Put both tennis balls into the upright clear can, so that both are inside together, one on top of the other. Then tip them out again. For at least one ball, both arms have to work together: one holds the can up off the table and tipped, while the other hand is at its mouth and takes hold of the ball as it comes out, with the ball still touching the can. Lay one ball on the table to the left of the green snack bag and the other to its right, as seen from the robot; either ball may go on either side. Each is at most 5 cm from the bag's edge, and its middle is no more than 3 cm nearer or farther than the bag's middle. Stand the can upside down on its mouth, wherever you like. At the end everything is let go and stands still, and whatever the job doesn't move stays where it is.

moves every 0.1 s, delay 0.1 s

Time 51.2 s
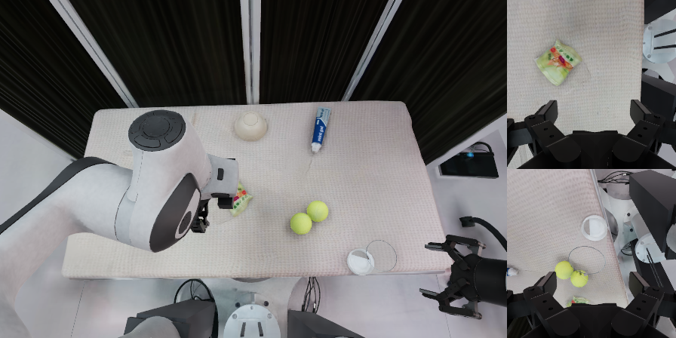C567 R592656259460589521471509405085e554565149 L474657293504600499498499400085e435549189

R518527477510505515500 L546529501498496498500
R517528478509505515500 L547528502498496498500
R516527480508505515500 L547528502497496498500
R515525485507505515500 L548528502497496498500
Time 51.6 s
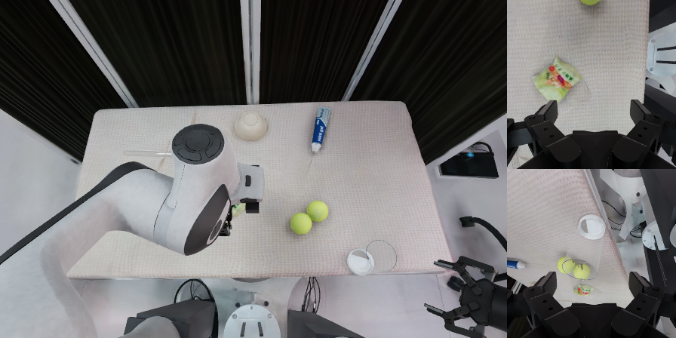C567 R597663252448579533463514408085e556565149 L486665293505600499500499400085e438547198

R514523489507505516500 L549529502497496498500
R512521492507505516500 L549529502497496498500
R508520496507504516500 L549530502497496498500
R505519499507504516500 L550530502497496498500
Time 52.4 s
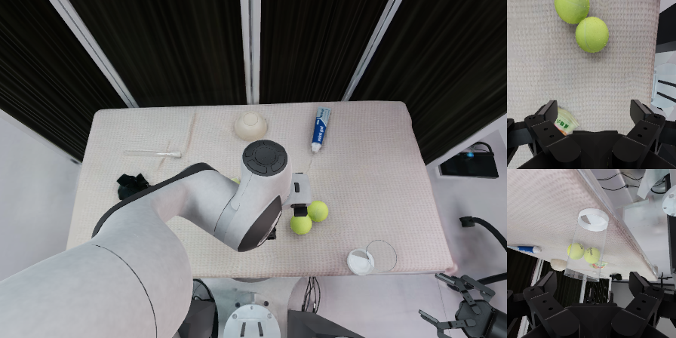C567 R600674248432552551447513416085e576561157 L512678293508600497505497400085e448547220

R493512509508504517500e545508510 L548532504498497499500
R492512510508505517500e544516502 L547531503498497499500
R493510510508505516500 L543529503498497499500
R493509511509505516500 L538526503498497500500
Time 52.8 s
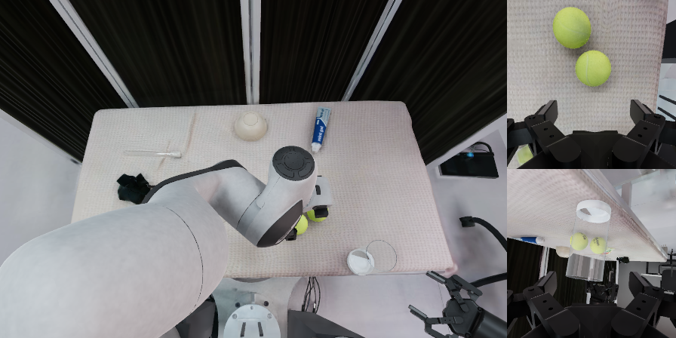C567 R597679250427537558441509420085e588563159 L524685293509600496507496400085e453551232

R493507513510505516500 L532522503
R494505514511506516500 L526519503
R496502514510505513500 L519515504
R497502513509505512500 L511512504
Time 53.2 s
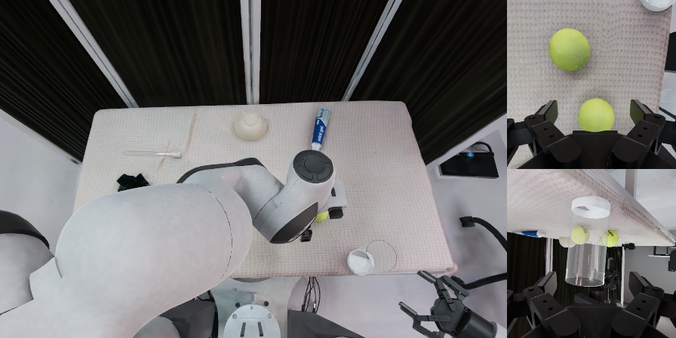C567 R595683251426524563437505423085e597570157 L533690293509599495509494401085e457554240

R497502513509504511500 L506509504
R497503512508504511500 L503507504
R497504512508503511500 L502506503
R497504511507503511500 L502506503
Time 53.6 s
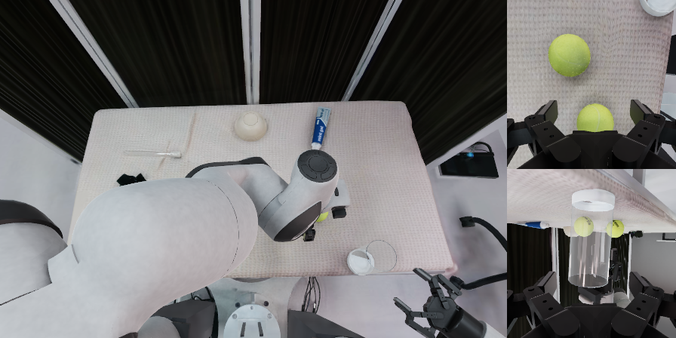C567 R593684253427513567433502426085e602578152 L535691294509599495509494401085e458555242

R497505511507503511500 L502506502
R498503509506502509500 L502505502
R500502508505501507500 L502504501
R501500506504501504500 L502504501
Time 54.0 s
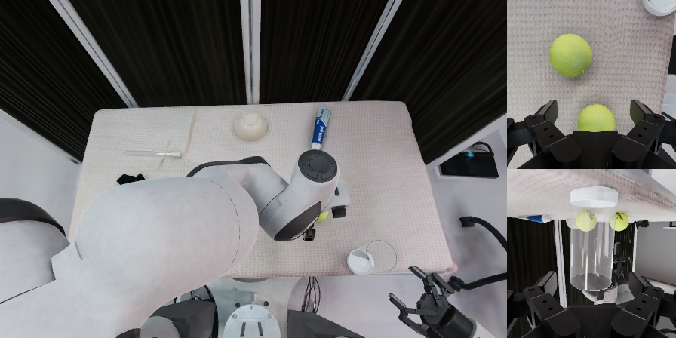C567 R592686255428504569430500428085e606584149 L535691294509599495509494401085e458555242

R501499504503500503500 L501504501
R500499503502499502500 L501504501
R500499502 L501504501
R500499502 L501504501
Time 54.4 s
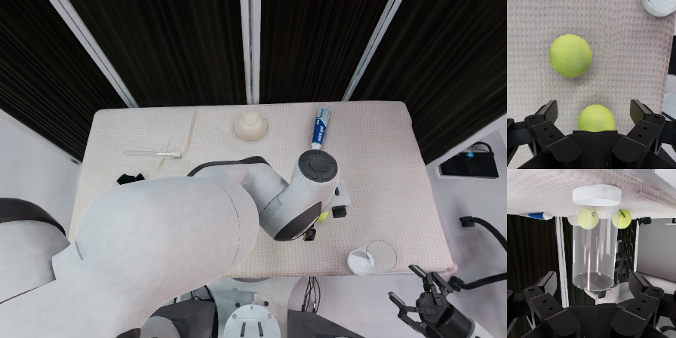C567 R592686256429502570430500429085e607586148 L535691294509599495509494401085e458556242

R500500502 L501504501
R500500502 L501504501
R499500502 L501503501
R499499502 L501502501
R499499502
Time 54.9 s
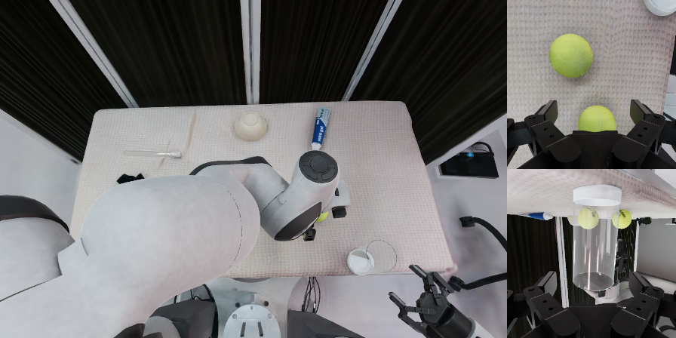C567 R593686256429502570430500429085e607586148 L535692294509599495510494401085e459556243

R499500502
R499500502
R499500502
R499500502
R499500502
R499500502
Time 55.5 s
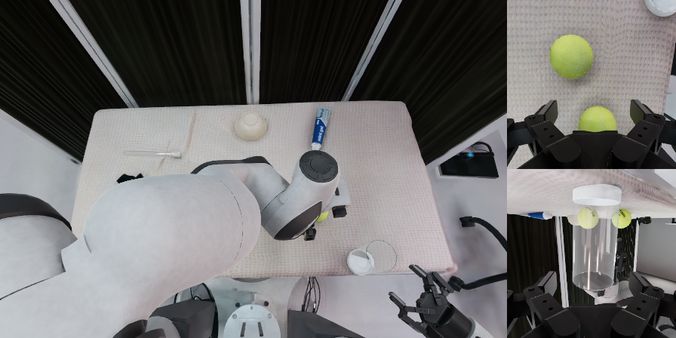C567 R592685256429502570430500428085e607587148 L535693294509599495510494401085e459556243

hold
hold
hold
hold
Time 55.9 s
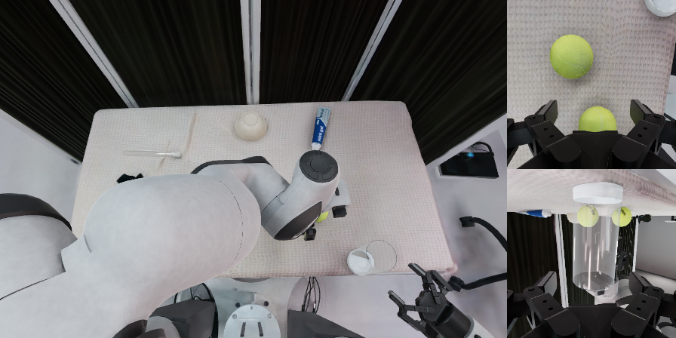C567 R592685257428500570430500428085e608588148 L535693294509599495510494401085e459556243

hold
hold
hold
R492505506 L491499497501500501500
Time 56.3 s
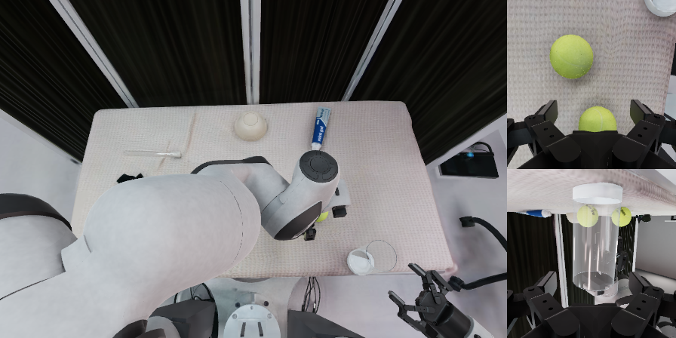C567 R592686257428500569431500428085e609589148 L535693294509599495510494401085e459556243

R483510512 L483500495502500503500
R475511521 L468502491504500506500
R468510528 L456503487505500508500
R474506524 L462501488505500507500
R475504525 L471512490504500504500
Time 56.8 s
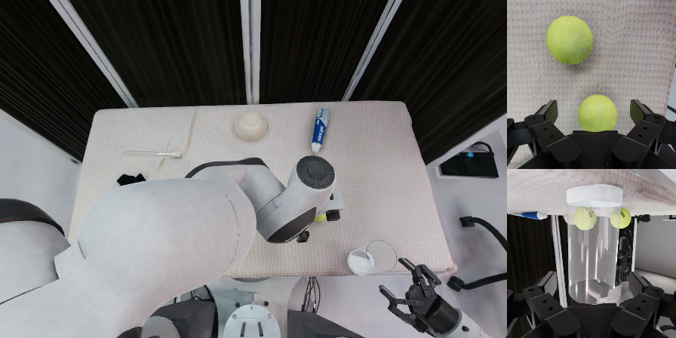C567 R586688261427499568432499427085e612592148 L529694293503600497510497401085e458555242

R476503526500503499500 L481524492503500502500
R480502523500503499500 L487531494
R483501520500503499500 L492535494
R490500514500503498500 L496529496
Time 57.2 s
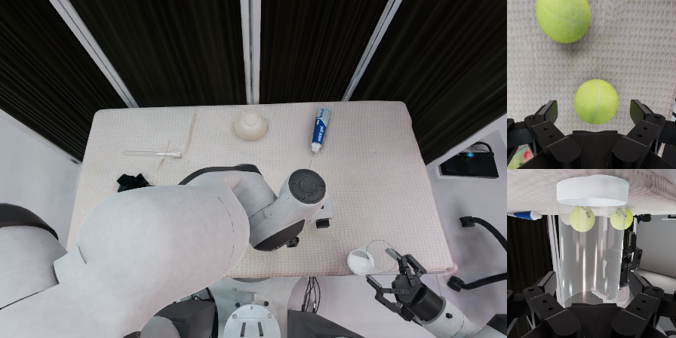C567 R580688266426499568432499426085e615596149 L524699291500600501509501400085e458555241

R496501509500503498500 L499522497
R499501506500503498500 L499513498
R499501505500503498500 L500507500
R499501505500503498460 L500504501500499500460
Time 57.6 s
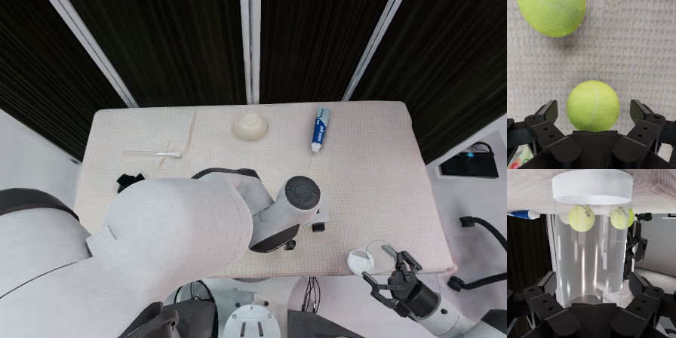C567 R578688268426498568433499426085e616598149 L523705290500600500509500400085e460558245

R500501505500503498460 L500502501500499500460
R500501505500503498460 L500503501500500500460
R499501505500503498460 L501503500500500500460
R499501505500503498460 L501490500500500500460
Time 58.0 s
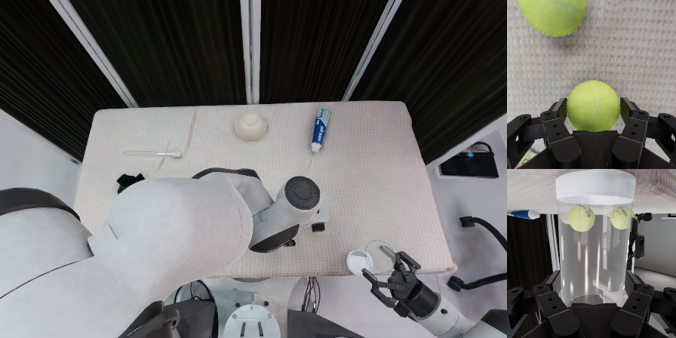C567 R578688268426498568433499426072e616598149 L523705290500600500510500400061e460558245

R499501505500503498460 L500479500500500500460
R499501505500503498490 L503465499500500500460
R499501505500503498490 L505452496499500501460
R499501504500503498490 L506445493
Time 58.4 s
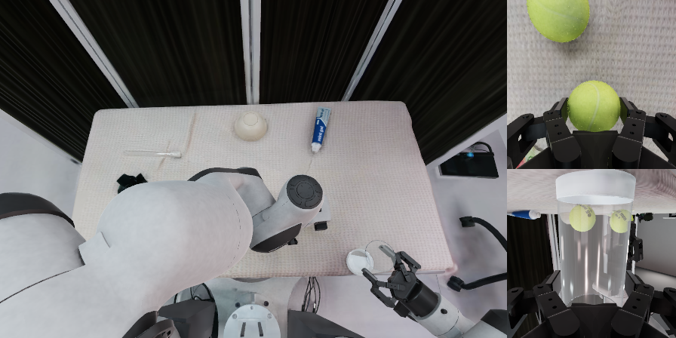C567 R578688268427498568432498427072e616598149 L524701291501600502510501401058e459556243

R499501503500502498490 L502456493
L507460490498503501490
Re500493505 L511464486498503501490
Re500492505 L518463483497504501490
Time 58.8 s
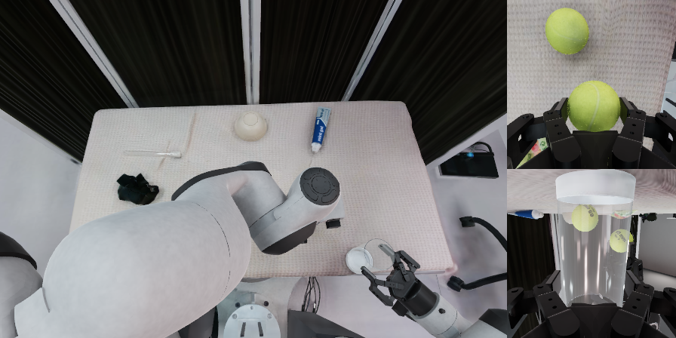C567 R578688269428498570430499428072e616598149 L528689290501600503510503401058e456552234

L516470485497503501490
L519469483497504501490
R500501498 L522468482497504501490
R500501498 L526466479496504501490
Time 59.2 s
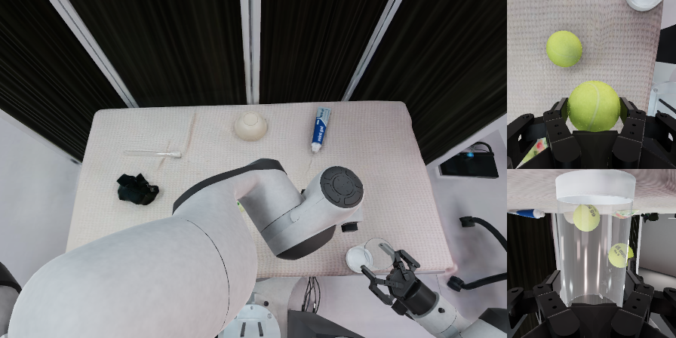C567 R578688270429498570430499429072e616598149 L534680287501600503507503400058e455551230

R500501497 L521471482496503501490
R500501497 L523471481496503501490
R500501497 L524470481497502501490
R500501497 L528468479497502501490
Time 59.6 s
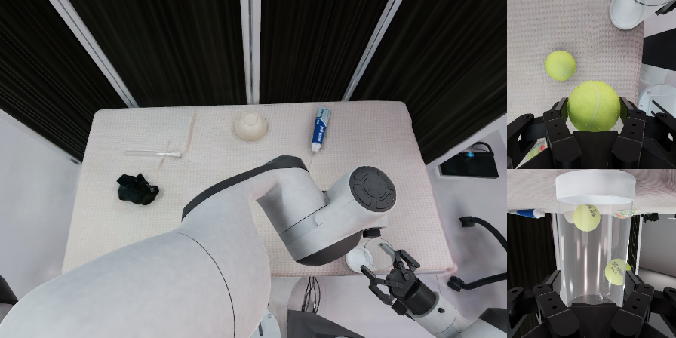C567 R578688270429498570430500429072e616598149 L542672284501600503503503400058e455550227

R500501497 L523473481497501501490
R500501497 L526478479496502501490
R500501497 L530483477496503501490
R500501498 L536486475496503501490
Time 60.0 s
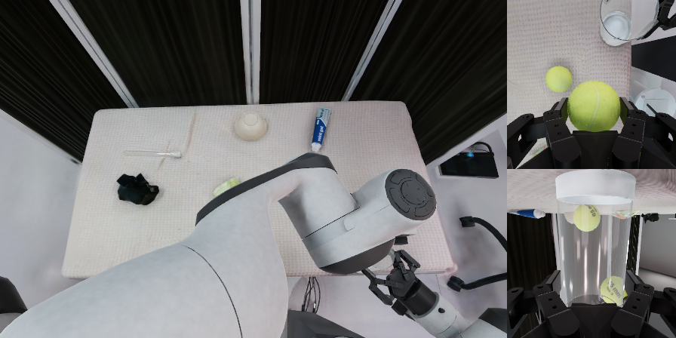C567 R578688270429498570430500429071e616597150 L551664280501600504501504400058e456550226

R500501498 L531492479496503502490
Re501493505 L532497481496503502490
Re501495505 L530502484497503503490
L529503486497503503490
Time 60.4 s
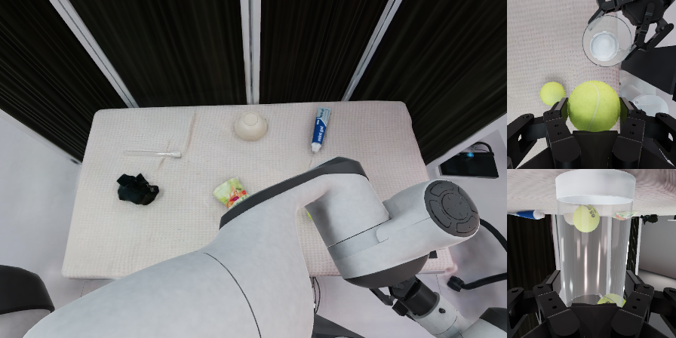C567 R578688269429499570430500429071e616596150 L560661274502600503498503400058e459551227

L527504486497502503490
L521503489497502502490
L518502491497502502490
L514501493498502503490
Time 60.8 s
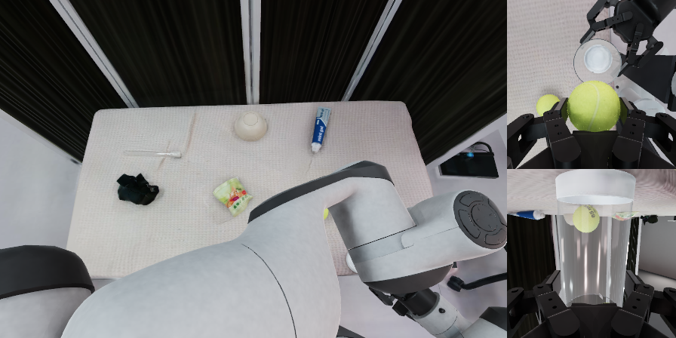C567 R578688269429500570430500429071e616595151 L568662271502600502495502400058e463553231

L512500493498501503490
L511500493498501503490
L510500492498501502490
L510500493498501502490
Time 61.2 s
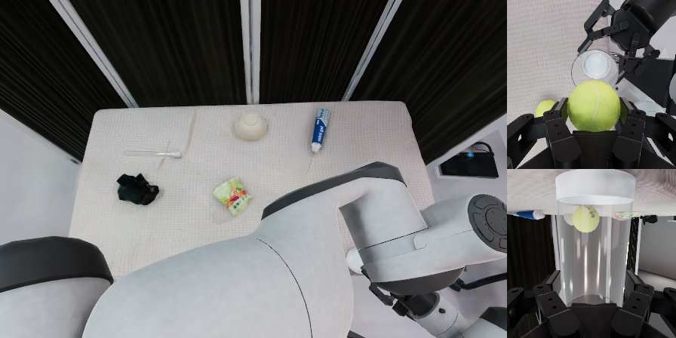C567 R578688269429500570430500429071e616595151 L572662270502600502495502400058e465555232

L509500493498502502490
L507500494498501503490
Re501498503 L504501495498501503490
Re501498503 L502501496498501503490
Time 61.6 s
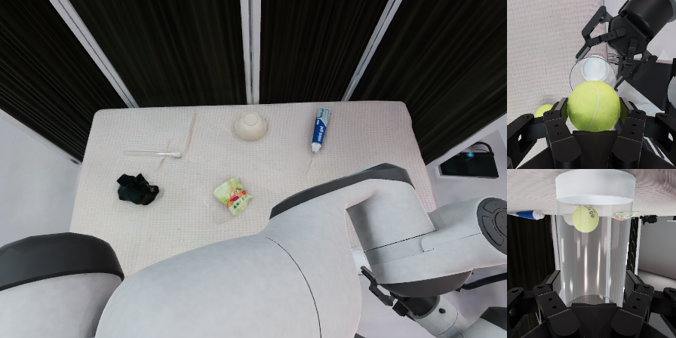C567 R578688269428500570430500428071e616594152 L574662269502600502494502400058e467555233

L501500496498501503490
L500500497498501502490
L500499497
L500499496
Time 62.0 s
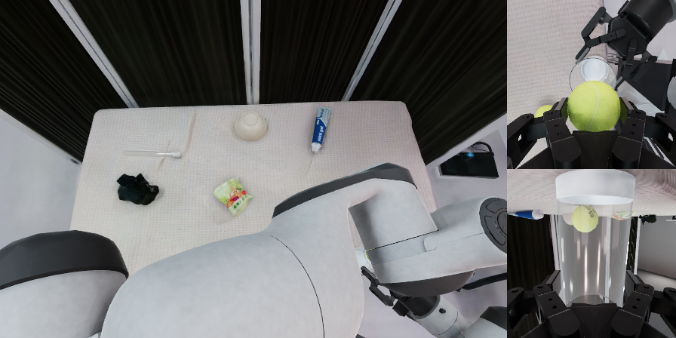C567 R578688269428499569431500428071e617594152 L574662268502600502494502400058e467556234

L500499496
L500499496
L500499496
L500499496
L500500497
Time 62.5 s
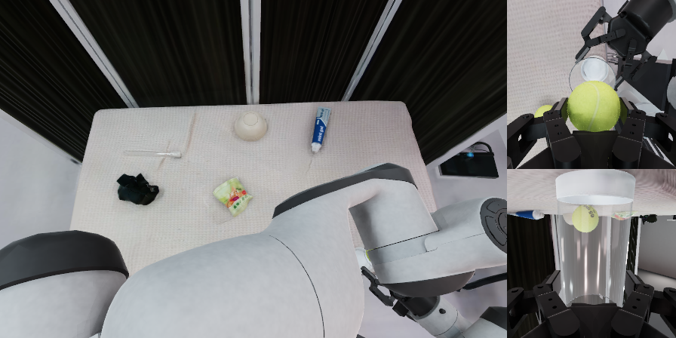C567 R578688269428499570430500428071e617594152 L574662268502600502493502400058e467556234

hold
hold
hold
hold
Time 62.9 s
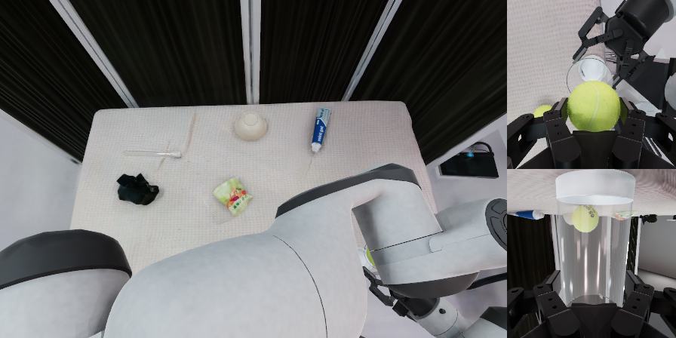C567 R578688269428499570430500428071e617594152 L575662267501600501493501400058e468556234

hold
hold
hold
hold
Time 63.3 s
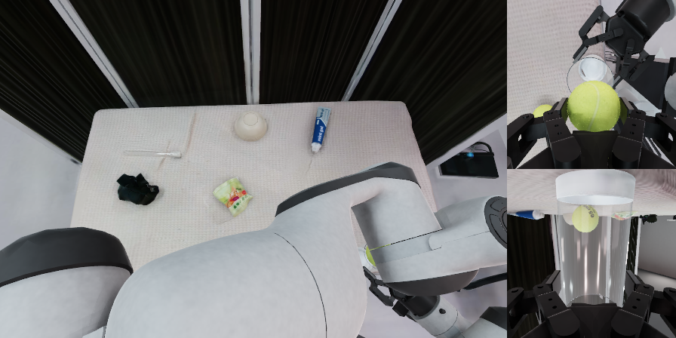C567 R578688269428499570430500428071e617594152 L575662268500600500493500400058e468556234

hold
L506503501
L512506502
L516516503
L519526503
L515531502
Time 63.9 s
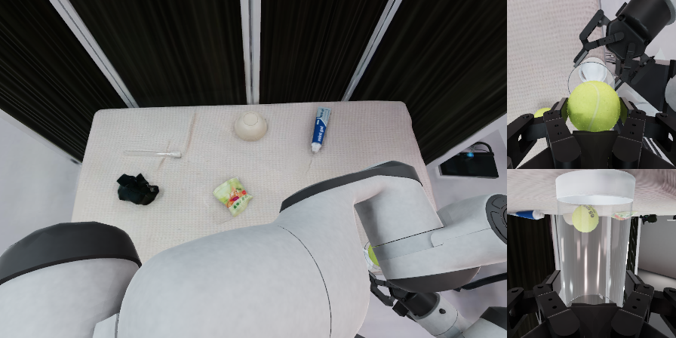C567 R578688269428499570430500428071e617594152 L577663268500600500492500400058e469558236

L512533501
L510526502
L508519503502498499490
L507510503503498498490
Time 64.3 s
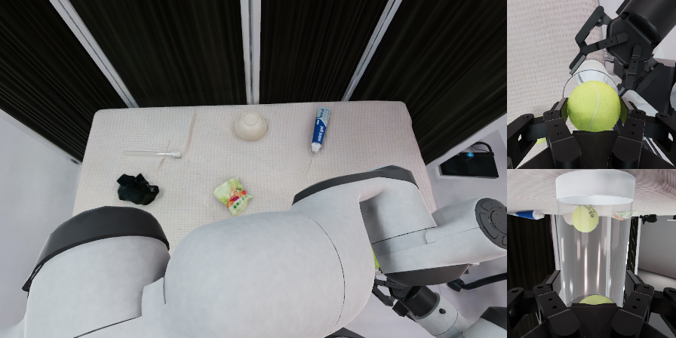C567 R578688269428499570430500428071e617594152 L578672268499600498491497400058e473561240

L506505502503498498490
L505503502503498498527
L505502502503498498527
L505490502503498498527
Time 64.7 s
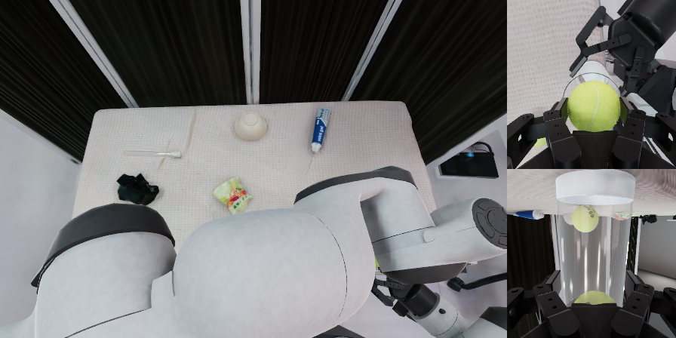C567 R578688269428499570430500428071e617594152 L579673268498600497492497400062e474562241

L505479503503498498519
L495474512503498498511
L482471521503499499500
L474474525
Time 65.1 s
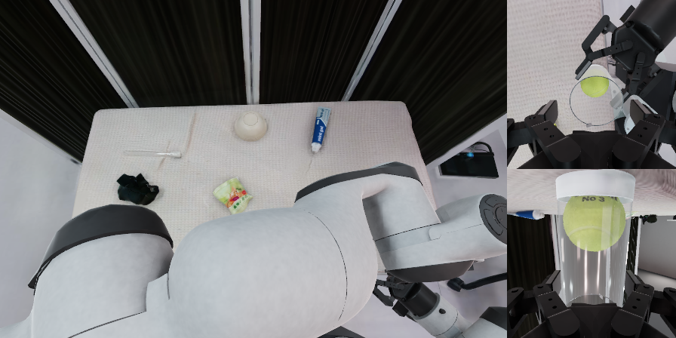C567 R578688269428499570430500428071e617594152 L580669270500600499492499400085e473562241

L467483530
L462492532
L459499532
L466501522
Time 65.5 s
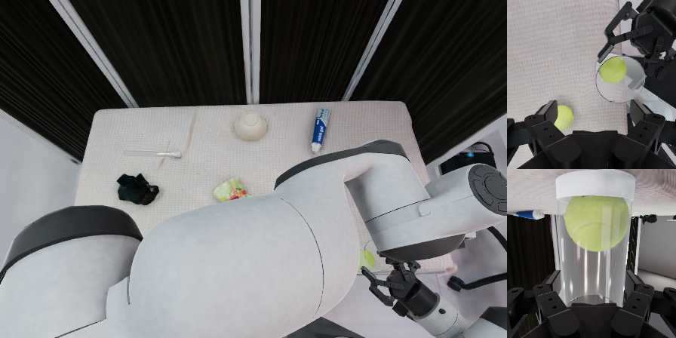C567 R578688269428499570430500428071e617594152 L574664281500600500492500400085e469559240

L467506521
L468510521
L466514525
L474511519
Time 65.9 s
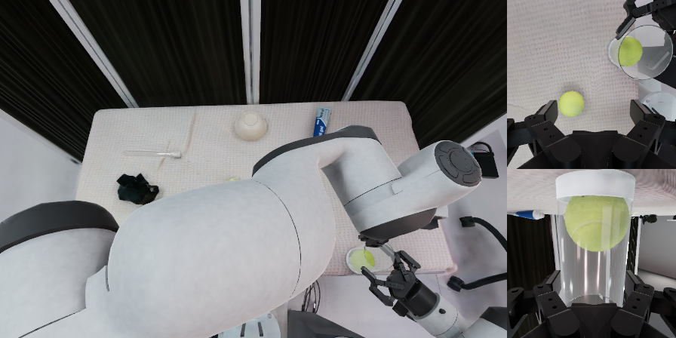C567 R578688269428499570430500428071e617594152 L565666289498600500492499400085e466558241

L477519516
L481527513
L481536513
L485531510
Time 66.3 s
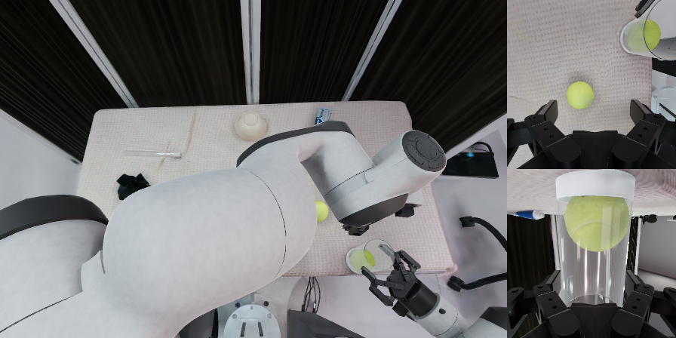C567 R578688269428499570430500428071e617594152 L558672295498600499492499400085e465558243

L487534511
L489532512
L489531512502501498500
L490528512502501498500
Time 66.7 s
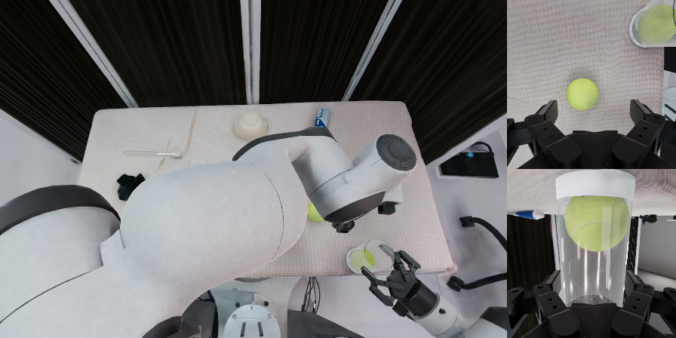C567 R578688269428499570430500428071e617594152 L554681298499600498493498400085e466560246

L492522510502501498500
L493518509503501498500
L494515507503501498500
L494514506503501498500
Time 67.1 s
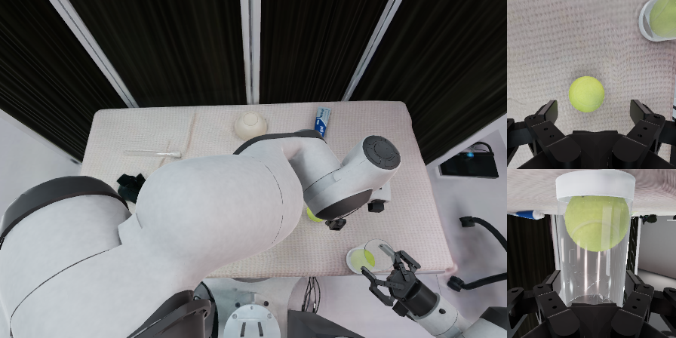C567 R578688269428499570430500428071e617594152 L552687301499600497493497400085e467563250

L494513506503501498500
L494513506503501498500
L494512506503500498500
L494512506503500498500
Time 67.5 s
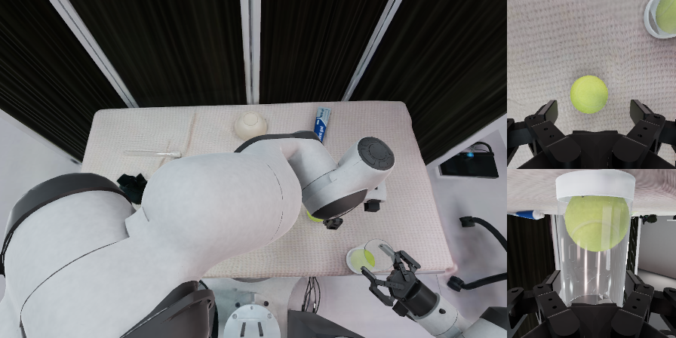C567 R578688269428499570430500428071e617594152 L552690302499600498492497400085e467564251

L495510505503500499500
L496507504503501499500
L497505503503501498500
L498503503503500498500
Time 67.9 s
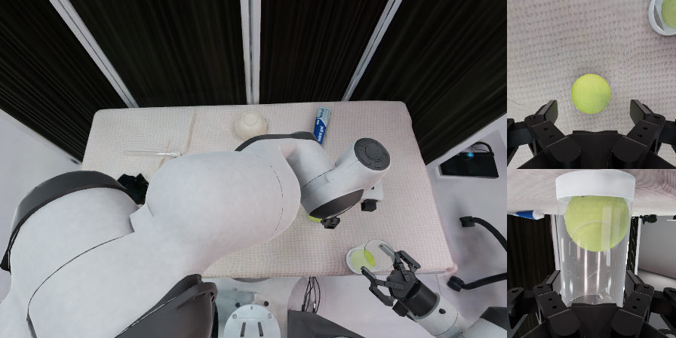C567 R578688269428499570430500428071e617594152 L551692302498600498492497400085e467564252

L498503503503500498500
L497503503503500498500
L497503503503500498500
L497503503503500498500
L497503502503500498500
L497503502503500498500
L497503501
L497502501
